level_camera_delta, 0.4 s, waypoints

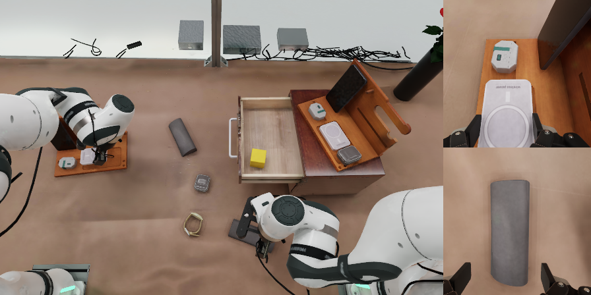R 163 954 148, 0 100 1, 35 -1 94, 88. L -461 968 452, -55 83 -9, -15 0 99, 66. Camera 1021, 2 89 45, 100 -2 0

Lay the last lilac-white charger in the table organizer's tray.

R497546497499498500501 L500519499500500500460
